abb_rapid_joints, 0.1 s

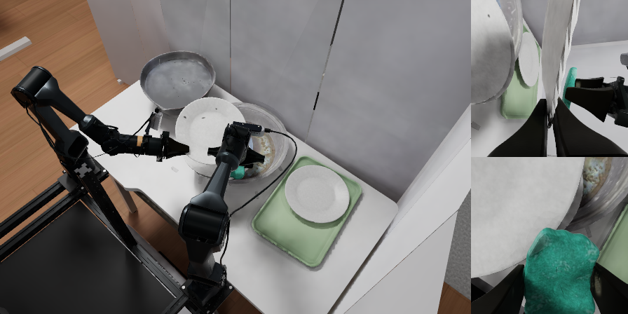R joints 24 85 -71 4 64 -9, 291 -150 236, 19 20 -96, 55 -83 -7, 56. L joints -66 81 -27 -37 -38 -58, 223 0 238, 69 -67 -28, 12 -28 95, 5. Camera -173 -561 1198, 42 37 -83, 66 -75 0
T_ROB_R: MoveAbsJ [24.2,84.6,-71.1,4.0,64.3,-8.9], vmax, fine, tool0;
T_ROB_R: g_MoveTo 55.5;
T_ROB_L: MoveAbsJ [-65.8,81.1,-26.5,-36.9,-38.3,-58.2], vmax, fine, tool0;
T_ROB_L: g_MoveTo 4.8;

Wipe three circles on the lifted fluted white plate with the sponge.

T_ROB_R: MoveAbsJ [17.2,83.1,-69.6,4.3,65.1,-14.1], vmax, fine, tool0;
T_ROB_R: g_MoveTo 40.4;
T_ROB_L: MoveAbsJ [-54.6,75.2,-27.7,-39.5,-23.2,-60.1], vmax, fine, tool0;
T_ROB_L: g_MoveTo 0.0;
